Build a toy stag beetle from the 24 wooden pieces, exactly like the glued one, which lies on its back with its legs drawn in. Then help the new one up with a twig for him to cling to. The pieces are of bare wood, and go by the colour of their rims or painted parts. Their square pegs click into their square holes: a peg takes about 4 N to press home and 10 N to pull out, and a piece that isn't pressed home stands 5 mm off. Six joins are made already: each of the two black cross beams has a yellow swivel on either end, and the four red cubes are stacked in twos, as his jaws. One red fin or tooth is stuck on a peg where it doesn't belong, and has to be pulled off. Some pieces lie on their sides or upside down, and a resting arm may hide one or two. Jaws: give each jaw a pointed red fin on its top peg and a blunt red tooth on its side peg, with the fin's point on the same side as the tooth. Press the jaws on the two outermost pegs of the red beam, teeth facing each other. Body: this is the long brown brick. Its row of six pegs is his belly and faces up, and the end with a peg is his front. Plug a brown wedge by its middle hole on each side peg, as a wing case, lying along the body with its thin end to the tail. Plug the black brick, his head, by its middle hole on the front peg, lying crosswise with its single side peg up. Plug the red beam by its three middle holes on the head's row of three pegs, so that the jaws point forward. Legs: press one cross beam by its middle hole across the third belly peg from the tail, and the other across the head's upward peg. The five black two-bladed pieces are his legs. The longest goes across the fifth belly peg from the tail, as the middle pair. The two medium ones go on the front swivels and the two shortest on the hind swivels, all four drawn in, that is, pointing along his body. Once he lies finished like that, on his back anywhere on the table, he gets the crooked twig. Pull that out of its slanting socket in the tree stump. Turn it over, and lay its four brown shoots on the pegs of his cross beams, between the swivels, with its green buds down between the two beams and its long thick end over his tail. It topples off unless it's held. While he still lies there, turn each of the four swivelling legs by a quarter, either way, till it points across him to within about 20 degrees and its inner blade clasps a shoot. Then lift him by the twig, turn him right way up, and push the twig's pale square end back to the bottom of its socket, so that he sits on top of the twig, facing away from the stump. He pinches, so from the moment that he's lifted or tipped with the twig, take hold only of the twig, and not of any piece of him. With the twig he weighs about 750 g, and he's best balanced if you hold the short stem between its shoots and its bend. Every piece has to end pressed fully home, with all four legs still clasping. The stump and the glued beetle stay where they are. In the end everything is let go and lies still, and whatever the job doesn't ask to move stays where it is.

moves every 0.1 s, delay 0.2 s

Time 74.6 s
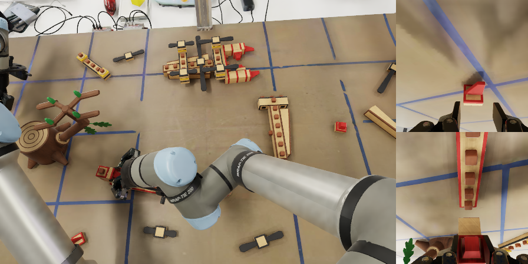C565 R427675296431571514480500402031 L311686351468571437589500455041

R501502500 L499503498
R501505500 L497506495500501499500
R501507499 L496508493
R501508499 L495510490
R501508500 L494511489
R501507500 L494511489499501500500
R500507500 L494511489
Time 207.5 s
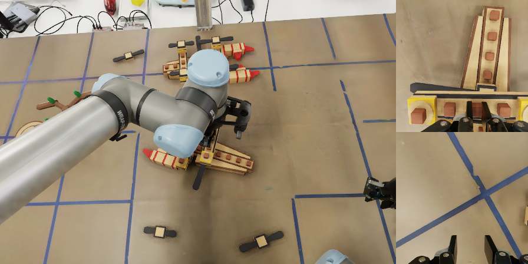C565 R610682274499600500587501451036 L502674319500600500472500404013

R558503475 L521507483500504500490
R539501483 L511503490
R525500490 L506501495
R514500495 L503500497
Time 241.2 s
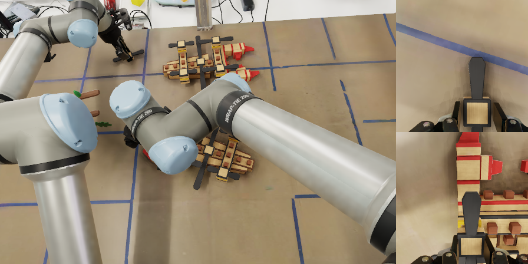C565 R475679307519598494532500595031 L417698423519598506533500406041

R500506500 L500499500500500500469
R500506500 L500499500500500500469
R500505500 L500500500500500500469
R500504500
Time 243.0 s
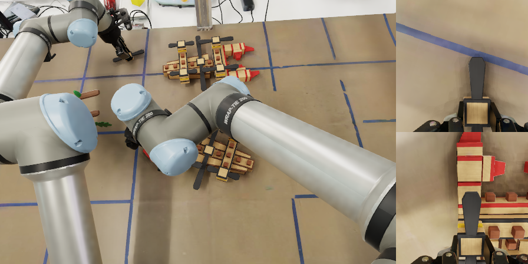C565 R475681307519598493532500595033 L417697422519598506533499406031

R497483501 L535440456501509500490
R504468498501500501500 L549446439500513500490
R510454495501500502500 L558452428500516501490
R535450483502499506500 L564462420500518501490
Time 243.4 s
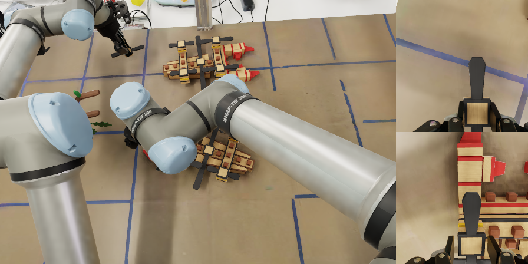C565 R475679307519598493532500595042 L423684415519598505528499404031

R558452473503499509500 L567471415501520501490
R578457463504500512500 L569479413501522501490
R589460458505500514500 L570485411501523500490
R588466458505500513500 L570489410501523500490
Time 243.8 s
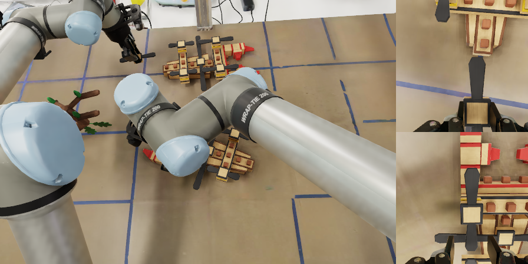C565 R484668303514599495531500595042 L438676396519598502513499401031

R583470460504500512500 L571491410500523500490
R568476466503500509500 L571493410500522500490
R556481472502500507500 L571494410500522499490
R537487481502500505500 L570495411500521499490
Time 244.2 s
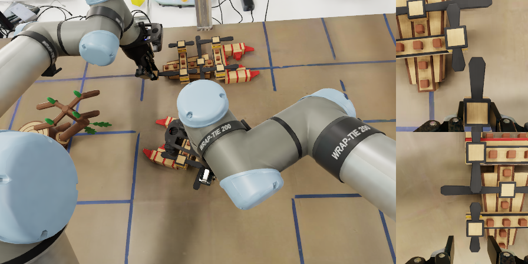C565 R504660294504600498532500595042 L455673375519598498494499400031

R523491488501500503500 L569495413501519499490
R512495494 L563496421501516499490
R506496497 L557496428501514499490
R503497499 L546497442501510499490
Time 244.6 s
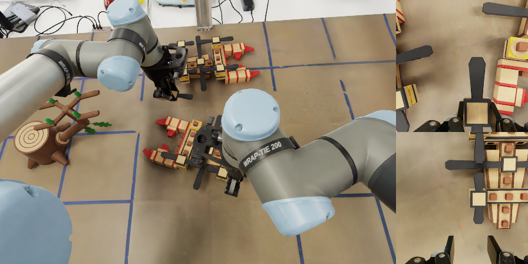C565 R513657289500600499532501595042 L472673354519598495477499403031

R502498499 L537497453500508499490
R501498499 L525497468500505500490
L515498480500503500490
L508498489
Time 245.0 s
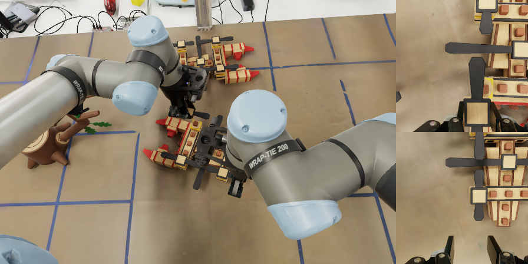C565 R514657289500600500532501595042 L483672340519598494469500405031

L504498495
L502498498
L501498499
L500498500
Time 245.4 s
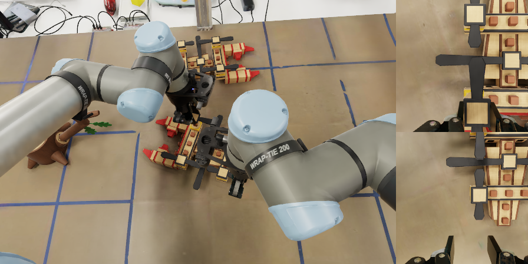C565 R514656289500600499532501595042 L485672338519598493468499405031

hold
hold
hold
hold
hold
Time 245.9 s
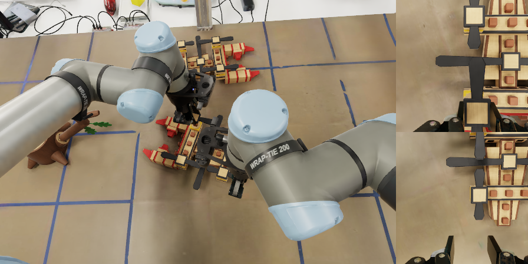C565 R514656289500600499532501595042 L485672338519598494468500405031

hold
L500504501
L500508501
L501508501
L501512500
L501514500
L500516500
L500517499
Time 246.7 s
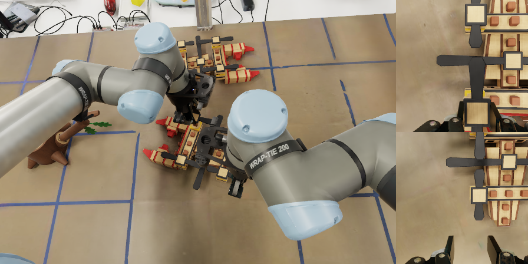C565 R514656289500600500532501595042 L485673338519598494468500405031

L500514499
L500512499
L500509499
L500508499
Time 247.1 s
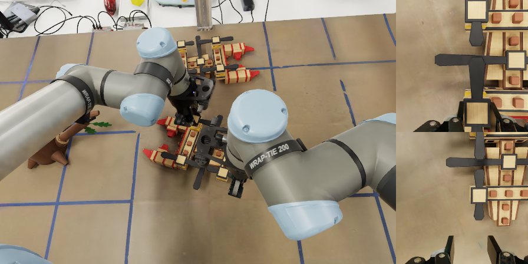C565 R514656289500600500532501595042 L485677338519598494468500405031

L500507500
L500507500
L500506500
L500505499
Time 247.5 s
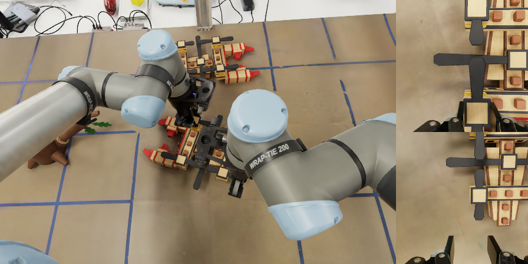C565 R514656289500600500532501595042 L485678338519598494468500405031

L500504499
L500503499
L500503499
L501502499
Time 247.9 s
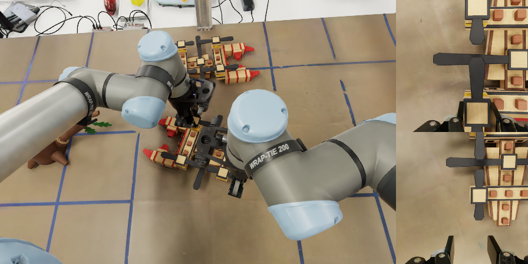C565 R514656289500600500532501595042 L485679338519598494468500405031

L501502499
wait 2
L500502500
L500502500
L500504500
